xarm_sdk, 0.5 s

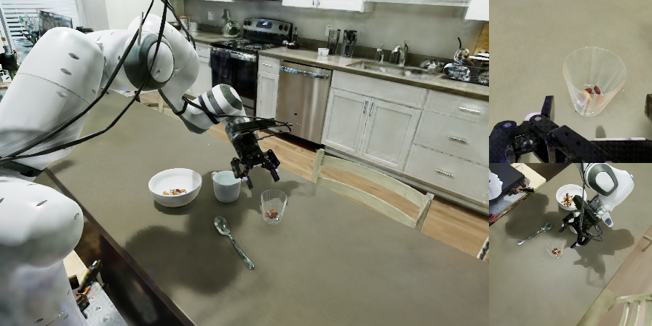R 605 12 94, -22 -80 -56, -96 26 0, 88. Camera -9 -496 609, 63 61 -49, 71 -71 2
arm.set_servo_cartesian([604.5, 12.5, 93.8, 179.6, -55.8, -104.9])
arm.set_gripper_position(849)

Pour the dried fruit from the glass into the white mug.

arm.set_servo_cartesian([587.2, -43.1, 48.6, 179.8, -55.0, -104.8])
arm.set_gripper_position(846)
